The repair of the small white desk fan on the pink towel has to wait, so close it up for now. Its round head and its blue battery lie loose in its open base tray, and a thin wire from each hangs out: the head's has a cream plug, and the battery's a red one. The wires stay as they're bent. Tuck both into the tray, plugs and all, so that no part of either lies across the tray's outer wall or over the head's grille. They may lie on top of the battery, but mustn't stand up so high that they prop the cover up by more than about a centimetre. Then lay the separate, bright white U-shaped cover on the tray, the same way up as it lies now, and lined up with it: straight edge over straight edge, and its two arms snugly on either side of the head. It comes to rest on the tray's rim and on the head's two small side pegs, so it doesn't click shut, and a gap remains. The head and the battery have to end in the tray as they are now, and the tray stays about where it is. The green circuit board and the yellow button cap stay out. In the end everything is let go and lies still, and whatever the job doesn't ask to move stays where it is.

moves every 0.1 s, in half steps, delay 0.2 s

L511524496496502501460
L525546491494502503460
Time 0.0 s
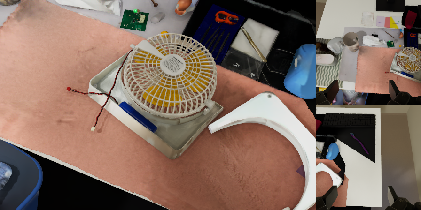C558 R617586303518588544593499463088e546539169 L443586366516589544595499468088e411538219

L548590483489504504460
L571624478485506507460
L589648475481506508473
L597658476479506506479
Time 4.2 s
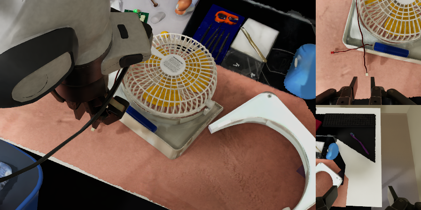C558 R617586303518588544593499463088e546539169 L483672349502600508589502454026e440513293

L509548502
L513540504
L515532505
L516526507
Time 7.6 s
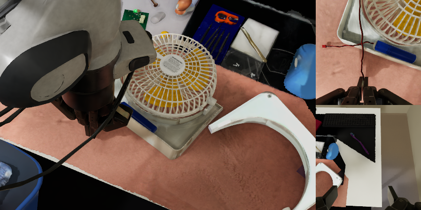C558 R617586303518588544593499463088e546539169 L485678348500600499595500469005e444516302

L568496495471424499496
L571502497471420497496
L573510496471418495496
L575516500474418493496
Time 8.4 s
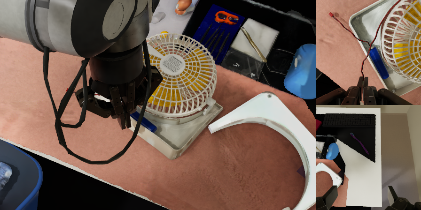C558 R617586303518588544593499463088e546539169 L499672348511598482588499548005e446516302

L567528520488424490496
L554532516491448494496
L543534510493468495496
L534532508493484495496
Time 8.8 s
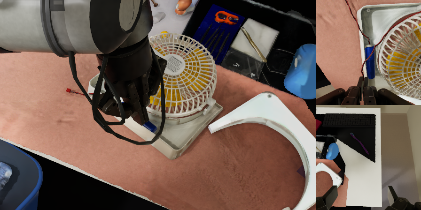C558 R617586303518588544593499463088e546539169 L505672350520597484564499576005e447517304

L534528506495490495496
L531526504495494495496
L529524503495494495496
L529524503495494495496
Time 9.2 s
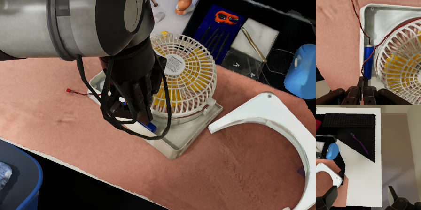C558 R617586303518588544593499463088e546539169 L505673351521596484561500579005e448518306

L525524501495496497496
L514522499
L506518499
L500510498
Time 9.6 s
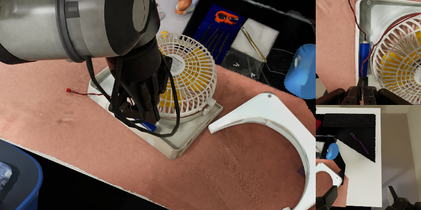C558 R617586303518588544593499463088e546539169 L509675351523596484559500581005e449519308

hold
L493498497
L493498495
L493498495
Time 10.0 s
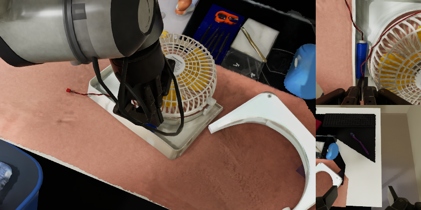C558 R617586303518588544593499463088e546539169 L510676352524596483558501581004e450521311

L493498495
L493498495
L493498495
L493498495
L493496497
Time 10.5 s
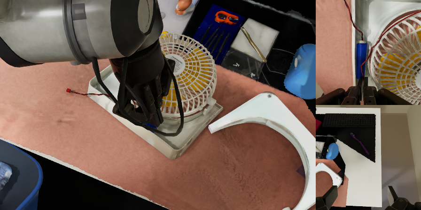C558 R617586303518588544593499463088e546539169 L510677352524596483559500581004e450521311

L496496499
L498494500
L498494500
L498494500
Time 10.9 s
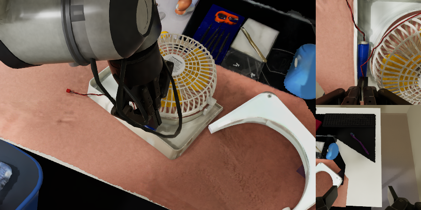C558 R617586303518588544593499463088e546539169 L509677351523596482559501581004e450521310

L498494500
L498494500
L500494502
L500494502
L500496502
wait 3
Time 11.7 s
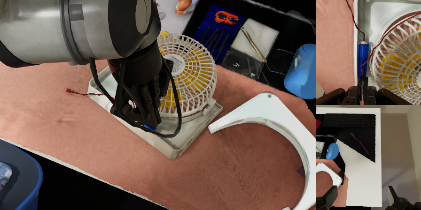C558 R617586303518588544593499463088e546539169 L509676351523596483559500581004e450520310

hold
L500500498500500500514
L500500498500500500507
L498486498500500500507
L496472499500500500495
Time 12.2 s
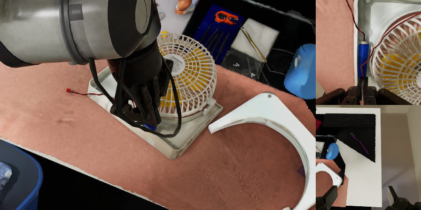C558 R617586303518588544593499463088e546539169 L509676351523596483559500581010e450520310

L468460512503496506500
L441450521504494511500
L398462544510488521515
L367478560513484528515
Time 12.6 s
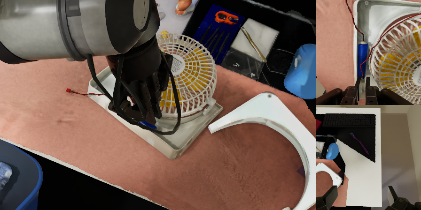C558 R617586303518588544593499463088e546539169 L507673353523596485558499581011e448518307

L350494567517480534515
L347506572517478535500
L373510563516480530500
L402510553514484522500
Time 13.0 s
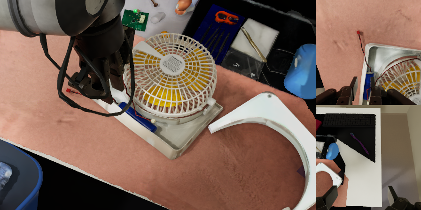C558 R617586303518588544593499463088e546539169 L486670363509599494551501586026e443516303

L445506531509490515500
L473504517506496509500
L491504508503498506500
L497504507
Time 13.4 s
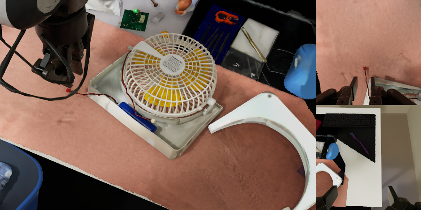C558 R617586303518588544593499463088e546539169 L474671369502600498546501589026e441516303

L497504507
L497504507
L497504507
L499504504
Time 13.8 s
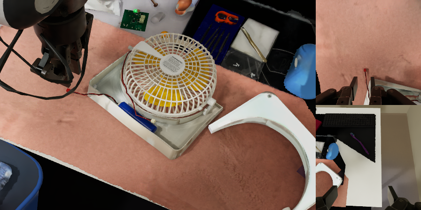C558 R617586303518588544593499463088e546539169 L474671369500600499546501589026e441516303

L499504504
L500504502
L500504502
L500504502
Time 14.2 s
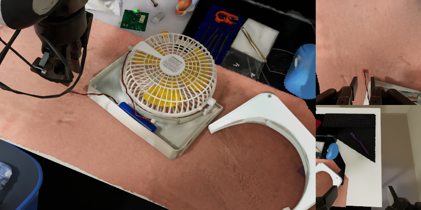C558 R617586303518588544593499463088e546539169 L474671370500600500545500589026e441516303

L502504500
L502504500
L502504500
L502504500
L502504500
L502504502
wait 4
